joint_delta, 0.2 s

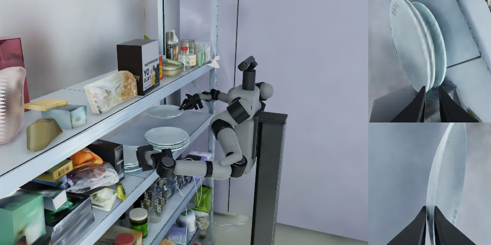R joints 18 61 34 -117 -7 -52 -47, 437 -260 97, 54 71 -44, 32 31 90, 8. L joints 39 63 66 -98 6 -71 -59, 336 438 86, 67 -50 -55, -42 36 -83, 15. Camera -362 1679 779, 35 -87 -34, -93 -37 0

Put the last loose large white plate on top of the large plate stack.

R494525499481538508478492 L500500500500500500500499
